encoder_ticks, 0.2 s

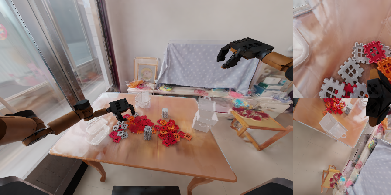R joints 78 25 74 88 -57 -40 -9, 743 -516 498, 34 12 -93, -88 38 -27, 68, tips -95 -70 153, -115 -140 155, -92 -159 153, -37 -91 42, -19 -109 35. L joints -119 -56 -67 69 34 33 112, 699 168 34, 1 -16 -99, 90 -44 8, 69, tips -96 70 153, -116 141 154, -91 160 153, -37 91 42, -18 109 35. Torso joints 470. Base. Head 0 36. Camera 91 -3 685, 81 0 -58, 0 -100 0
2940,2337,2893,3048,1398,1598,1950,68,-95,-70,153,-115,-140,155,-92,-159,153,-37,-91,42,-19,-109,35,700,1408,1284,2828,2438,2421,3318,69,-96,70,153,-116,141,154,-91,160,153,-37,91,42,-18,109,35,470,0,0,2048,2048,2458

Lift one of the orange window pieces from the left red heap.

2940,2337,2893,3048,1398,1598,1950,68,-94,-70,153,-115,-139,155,-92,-160,153,-38,-91,42,-19,-109,34,698,1404,1287,2824,2443,2417,3320,68,-95,70,152,-116,141,154,-91,159,153,-37,91,42,-18,109,35,470,0,0,2048,2048,2457
